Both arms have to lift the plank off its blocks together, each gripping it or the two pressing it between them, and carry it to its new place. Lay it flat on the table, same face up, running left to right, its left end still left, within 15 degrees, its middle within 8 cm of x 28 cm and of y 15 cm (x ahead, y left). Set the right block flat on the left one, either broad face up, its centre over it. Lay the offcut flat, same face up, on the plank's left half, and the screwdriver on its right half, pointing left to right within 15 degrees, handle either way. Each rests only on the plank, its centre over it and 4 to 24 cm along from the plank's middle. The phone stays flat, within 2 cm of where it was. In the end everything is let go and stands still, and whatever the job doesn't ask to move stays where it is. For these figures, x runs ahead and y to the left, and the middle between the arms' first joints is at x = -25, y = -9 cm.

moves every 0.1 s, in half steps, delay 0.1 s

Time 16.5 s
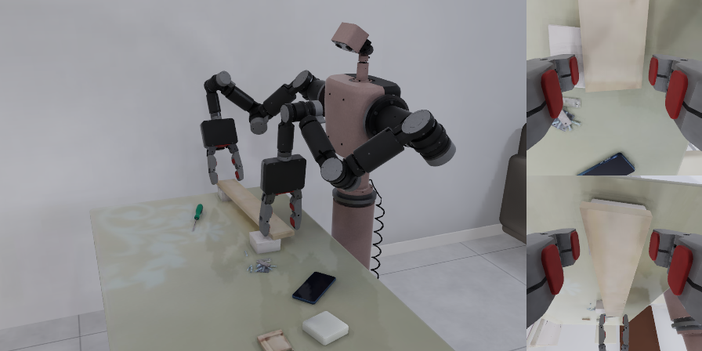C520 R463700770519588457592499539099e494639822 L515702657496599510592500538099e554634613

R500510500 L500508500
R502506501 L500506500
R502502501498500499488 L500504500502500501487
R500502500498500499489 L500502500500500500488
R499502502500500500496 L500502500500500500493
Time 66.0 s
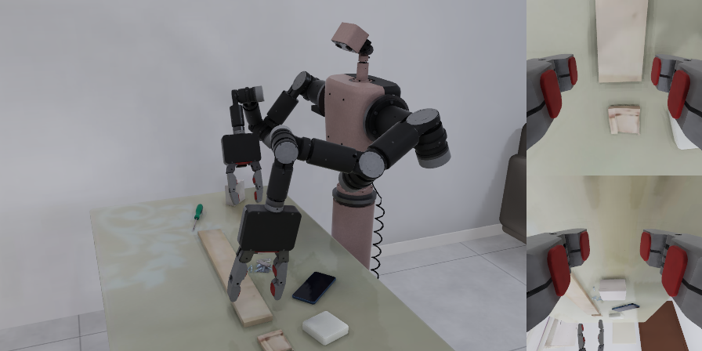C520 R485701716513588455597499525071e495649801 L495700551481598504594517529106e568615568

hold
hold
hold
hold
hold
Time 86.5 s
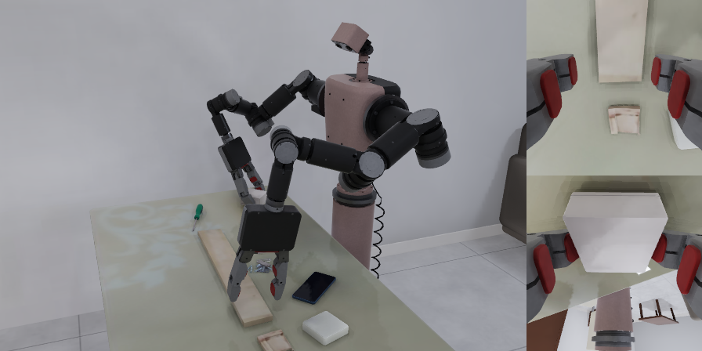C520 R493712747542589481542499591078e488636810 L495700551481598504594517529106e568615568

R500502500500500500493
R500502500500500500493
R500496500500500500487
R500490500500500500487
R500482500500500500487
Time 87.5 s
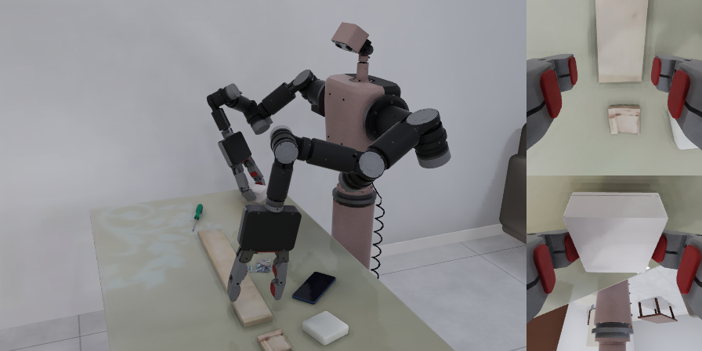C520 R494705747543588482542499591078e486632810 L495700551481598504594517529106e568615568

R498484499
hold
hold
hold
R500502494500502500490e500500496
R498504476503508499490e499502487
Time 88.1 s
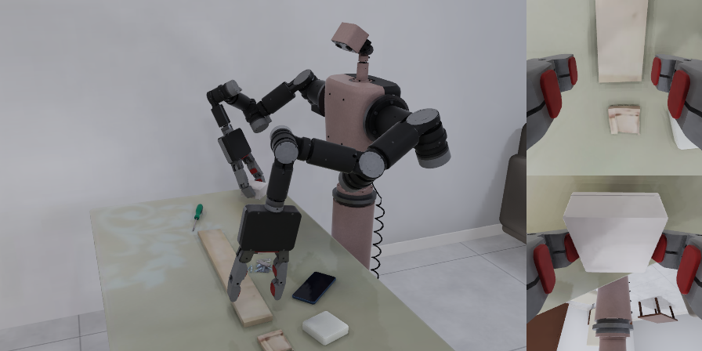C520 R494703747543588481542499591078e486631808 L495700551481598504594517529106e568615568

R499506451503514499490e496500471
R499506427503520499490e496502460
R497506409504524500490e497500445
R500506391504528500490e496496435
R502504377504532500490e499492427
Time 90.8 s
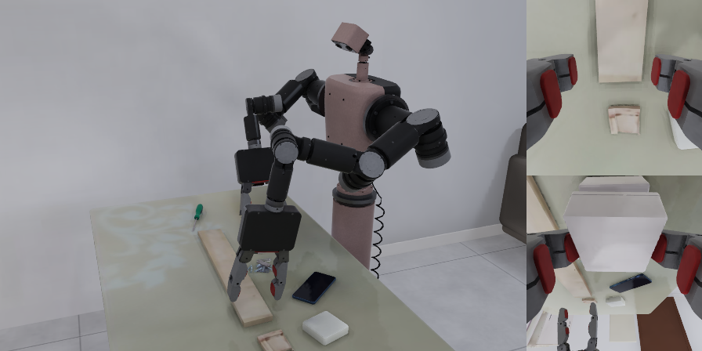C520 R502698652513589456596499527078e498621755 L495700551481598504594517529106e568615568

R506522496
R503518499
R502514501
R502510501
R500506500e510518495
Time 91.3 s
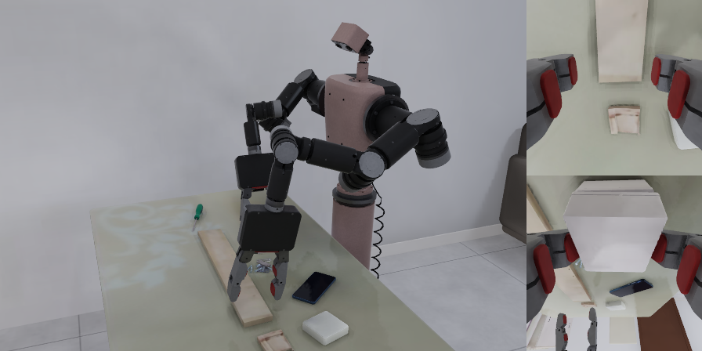C520 R503702652514588456596498527078e500627754 L495700551481598504594517529106e568615568

R500502500500500500539e511516493
R505500498498500499539
R500498500500500500523
hold
R500486500
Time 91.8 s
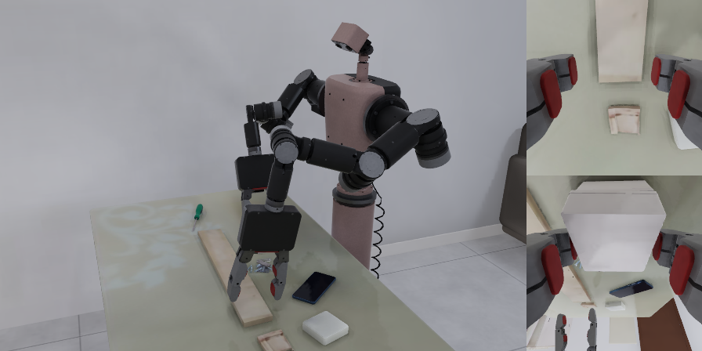C520 R503702651514588455596498527106e501628754 L495700551481598504594517529106e568615568

R500476500
R498472499
R500470500
R500470500
R500472500
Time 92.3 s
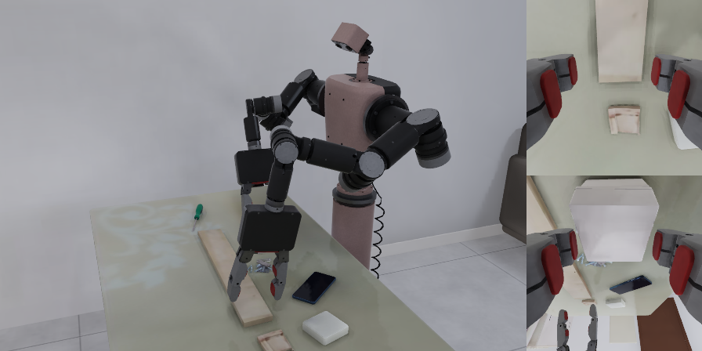C520 R502696652514589456596498527106e501625753 L495700551481598504594517529106e568615568

R500472500
R498472499
R499482497
R501494498
hold
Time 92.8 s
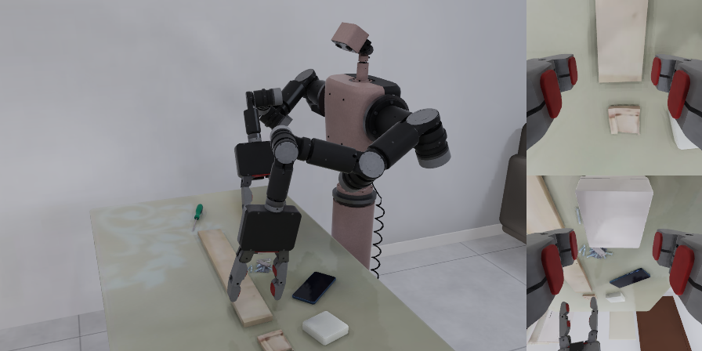C520 R503690651514588455596498527106e501621752 L495700551481598504594517529106e568615568

hold
R482500504499502502500e499500502
R433498514502510507500e497496503
R375500533507520511500e497490503
R335502561510528514500e494488504
R318510595516534514500e493488508
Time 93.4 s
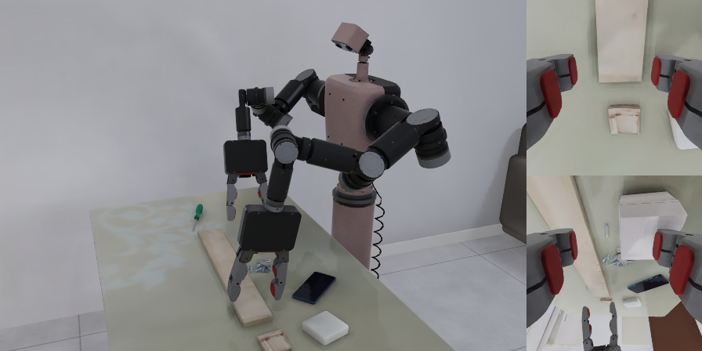C520 R479690658502591458599505514106e500620753 L495700551481598504594517529106e568615568

R322520631521536512500e493484508
R351530661528534506500e495486509
R389538674532530501500e496484505
R431540675531524497500e498488506
R468538661531518492500e499492504
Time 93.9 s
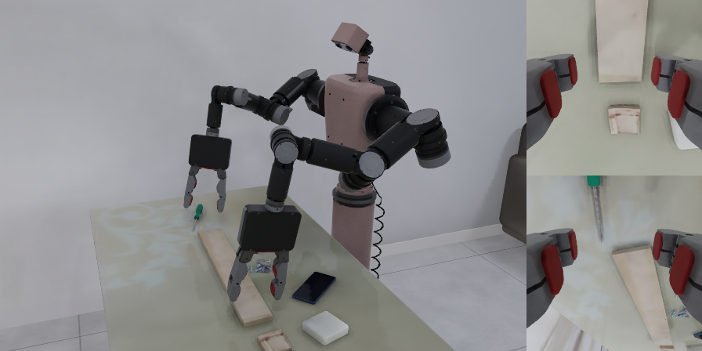C520 R443699701488598485599511488106e499617755 L495700551481598504594517529106e568615568

R495534635527512491500e499488504
R506522600521508491500e499492502
R510514555511504493500e499490502
R504502518e503498499
hold
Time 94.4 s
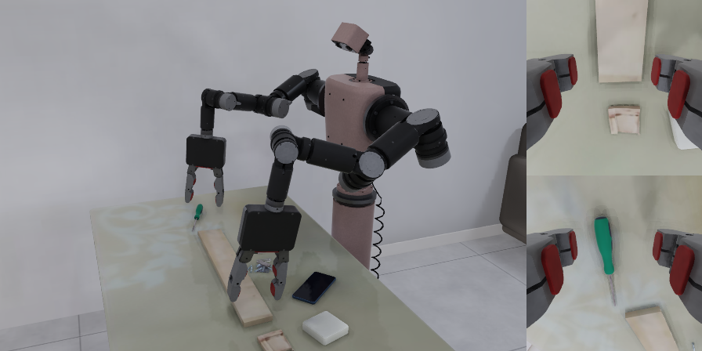C520 R442704724493600501598507482106e499615756 L495700551481598504594517529106e568615568

hold
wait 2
R502510501500502500489
R503518499500502500489
R503514499501500498506
R503512499
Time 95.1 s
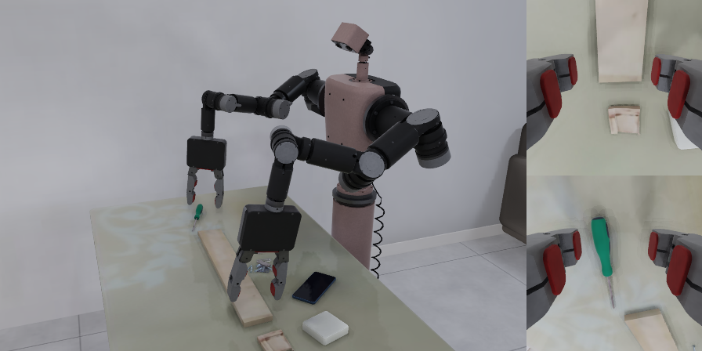C520 R444707723494600501598506482095e499617756 L495700551481598504594517529106e568615568

R499512502500502500500e495518507
R500514500e495522509
R499512502
R499510502
R500510500
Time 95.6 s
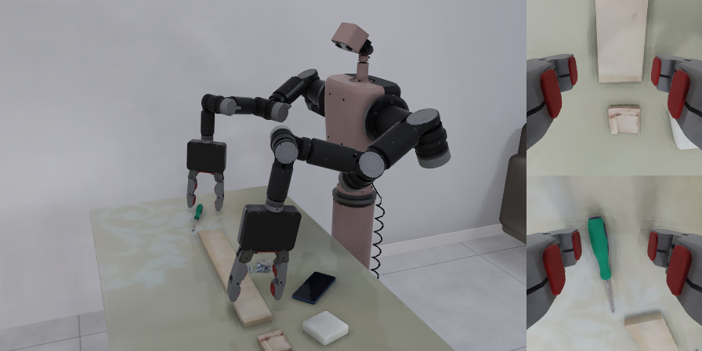C520 R444710723494600501598506482096e498618757 L495700551481598504594517529106e568615568

R500510500
R500510500
R500508500e495514509
R500506500e494514511
R499508504
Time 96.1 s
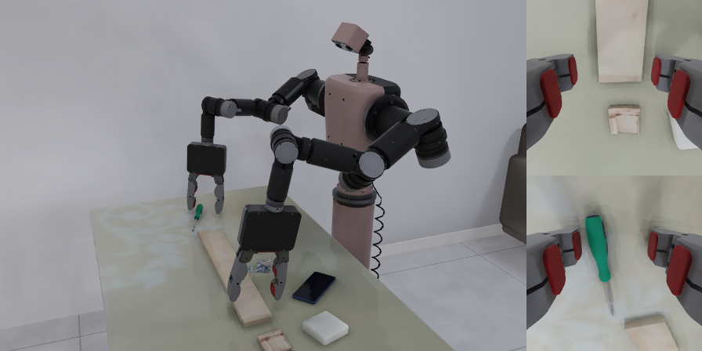C520 R443712723494600501598506482096e497620757 L495700551481598504594517529106e568615568

R499508502
R502506501
R500504500
R500504500
R500504500
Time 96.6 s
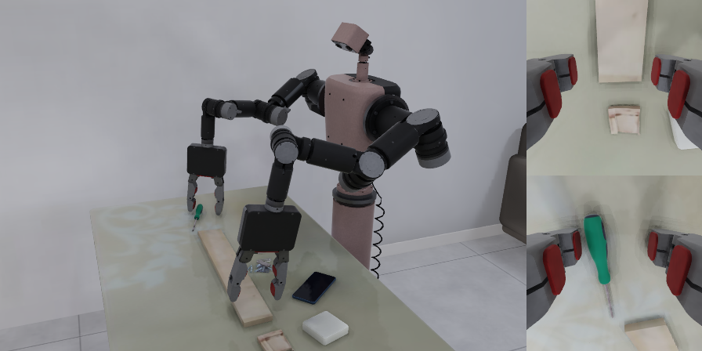C520 R443713723494600501598506482096e497621758 L495700551481598504594517529106e568615568

R500504500e491508512
R500502500500502500485e491506514
R499500504500500500485
R499498502500500500487
R500496500500500500490
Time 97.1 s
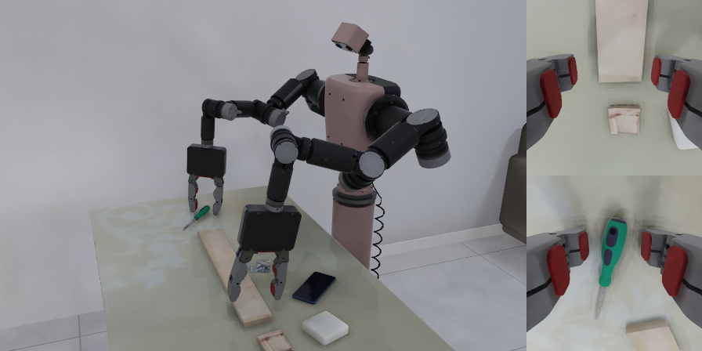C520 R443714723494600501598506481058e496622760 L495700551481598504594517529106e568615568

R500496500500500500494
R500496500500500500484
R500496500500500500489
R500496500500500500488
R500496500500500500515e491500512
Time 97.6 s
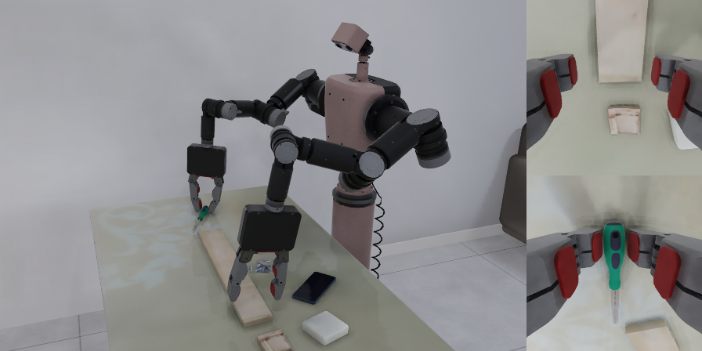C520 R443713723494600501598506481036e495622760 L495700551481598504594517529106e568615568

R500496500500500500517e489500513
R497498503
hold
hold
hold
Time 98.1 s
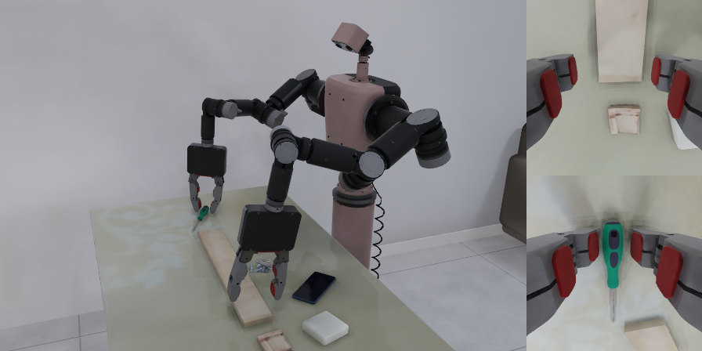C520 R444713723494600501598506481050e494621761 L495700551481598504594517529106e568615568

hold
hold
hold
R500500500500500500506
hold
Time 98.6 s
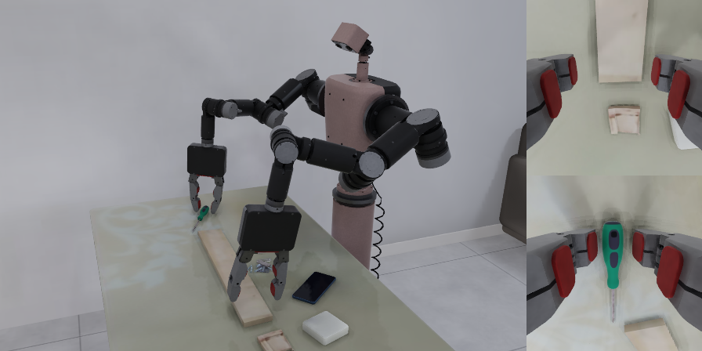C520 R444713723494600501598506481050e494621761 L495700551481598504594517529106e568615568

hold
R500500500500500500506
hold
hold
R500500500500500500507
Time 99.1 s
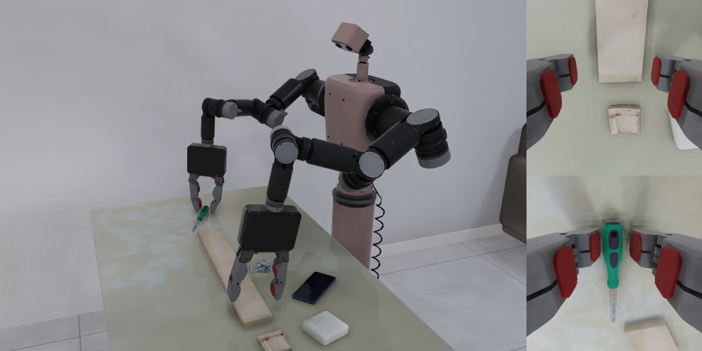C520 R444713723494600501598506481053e494621761 L495700551481598504594517529106e568615568

hold
hold
R500500500500500500505
hold
hold
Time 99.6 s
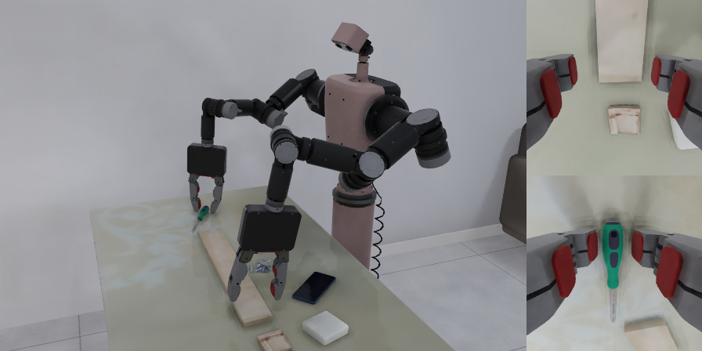C520 R444713723494600501598506481046e494621761 L495700551481598504594517529106e568615568

R499500502500500500505
hold
hold
hold
hold
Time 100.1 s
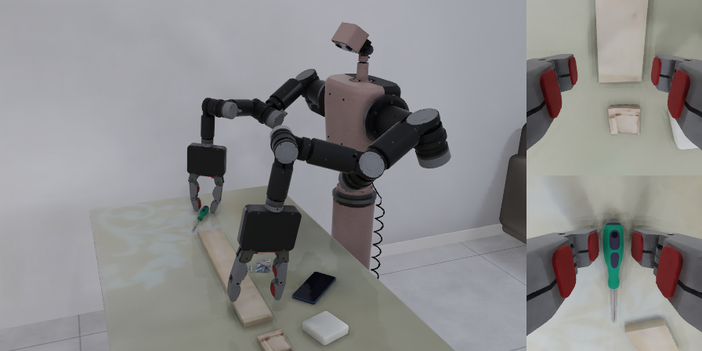C520 R444713723494600501598506481053e494621761 L495700551481598504594517529106e568615568

hold
hold
R500500500500500500506
hold
hold
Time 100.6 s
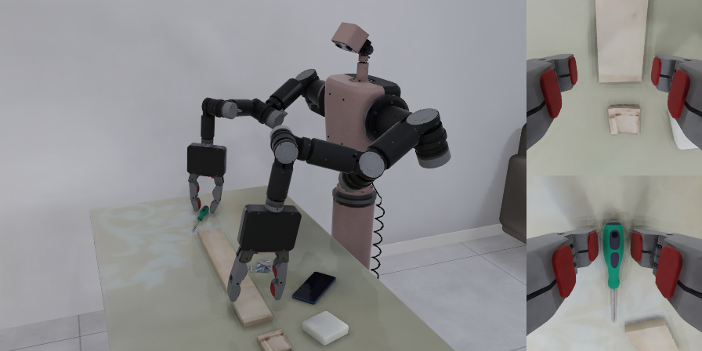C520 R444713723494600501598506481046e494621761 L495700551481598504594517529106e568615568

R501500498500500500507
hold
hold
R500500500500500500507
hold
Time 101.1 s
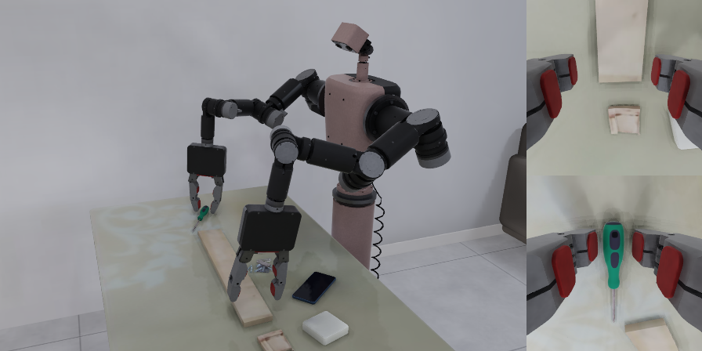C520 R444713723494600501598506481052e494621761 L495700551481598504594517529106e568615568

hold
R500500500500500500506
hold
hold
R500500500500500500505
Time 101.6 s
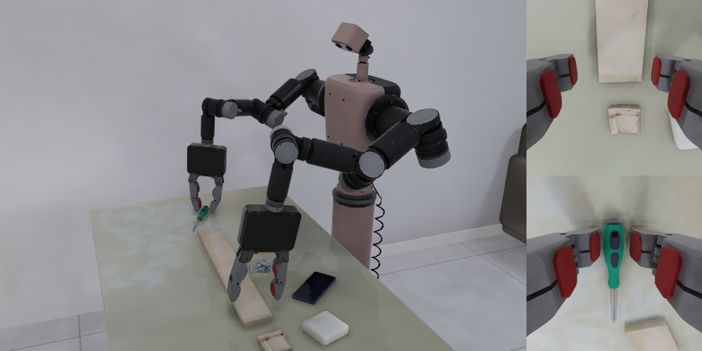C520 R444713723494600501598506481053e494621761 L495700551481598504594517529106e568615568

hold
hold
hold
hold
hold
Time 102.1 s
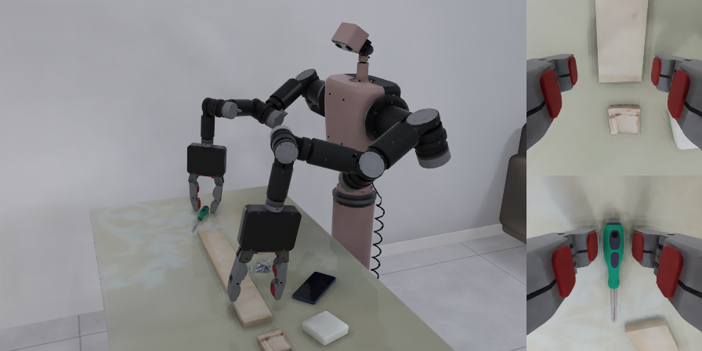C520 R444713723494600501598506481048e494621761 L495700551481598504594517529106e568615568

hold
hold
hold
hold
R500500500500500500506
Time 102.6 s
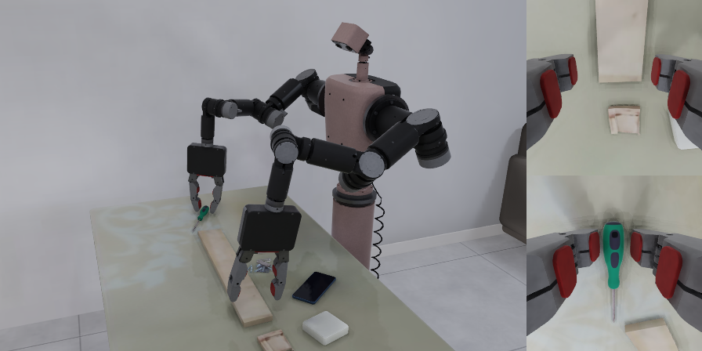C520 R444713723494600501598506481053e494621761 L495700551481598504594517529106e568615568

hold
hold
R500500500500500500506
hold
hold
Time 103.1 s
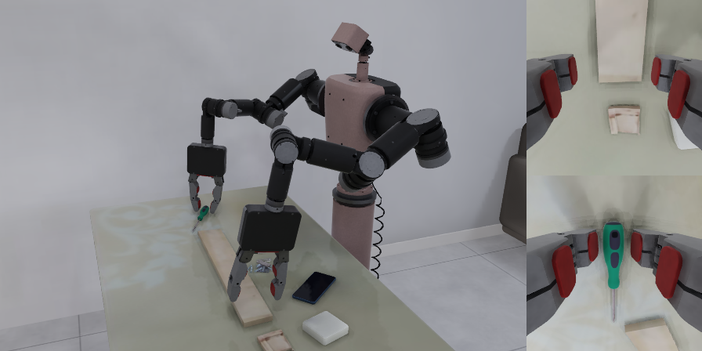C520 R444713723494600501598506481045e494621761 L495700551481598504594517529106e568615568

R500500500500500500508
hold
hold
R500500500500500500506
hold
